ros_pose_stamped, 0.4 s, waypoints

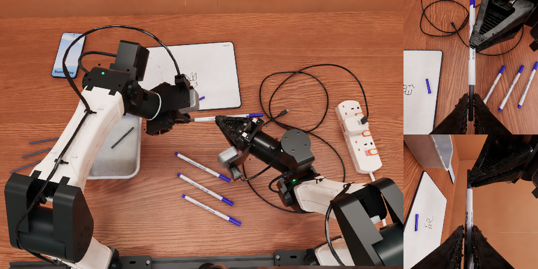R 316 -27 171, 59 80 -6, 7 2 100, 8. L 322 54 179, 2 -68 -73, -100 -3 0, 4. Camera 7 24 905, 35 -1 -93, -3 -100 0
right_pose: {position: {x: 0.3160, y: -0.0268, z: 0.1710}, orientation: {x: 0.244, y: 0.686, z: 0.656, w: 0.198}}
right_gripper: {position: 0.0078}
left_pose: {position: {x: 0.3220, y: 0.0541, z: 0.1791}, orientation: {x: 0.668, y: -0.649, z: 0.262, w: 0.254}}
left_gripper: {position: 0.0042}

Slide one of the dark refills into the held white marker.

right_pose: {position: {x: 0.3152, y: -0.0261, z: 0.1712}, orientation: {x: 0.245, y: 0.687, z: 0.655, w: 0.197}}
right_gripper: {position: 0.0000}
left_pose: {position: {x: 0.3223, y: 0.0508, z: 0.1789}, orientation: {x: 0.669, y: -0.641, z: 0.266, w: 0.264}}
left_gripper: {position: 0.0000}
